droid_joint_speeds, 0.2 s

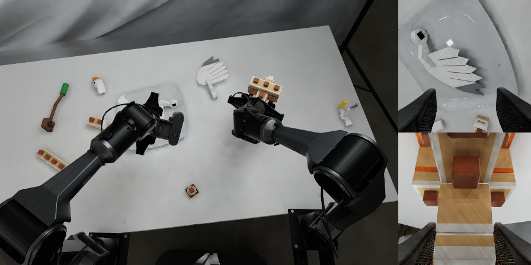R joints 36 103 -56 -61 48 -69, 374 -203 109, 60 -37 -71, 52 85 0, 51. L joints -32 93 -69 20 56 63, 318 123 165, 40 5 -91, -86 36 -36, 52. Camera -20 -13 840, 40 1 -92, -11 -99 -6

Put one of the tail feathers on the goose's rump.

[0.23, -0.24, 0.00, 0.29, 0.25, -0.17, 0.48, 0.00, 0.00, 0.00, 0.00, 0.00, 0.00, 0.48]
